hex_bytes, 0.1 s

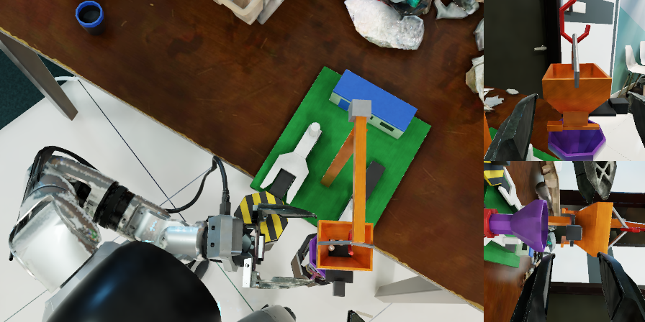R 144 814 -12, -31 0 95, -2 -100 -1, 36. L 83 787 77, 96 -27 -7, -7 1 -100, 76. Camera 987, 0 97 24, 100 0 0

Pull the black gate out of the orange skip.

8008008008008008008848018028757F77FA7F5000
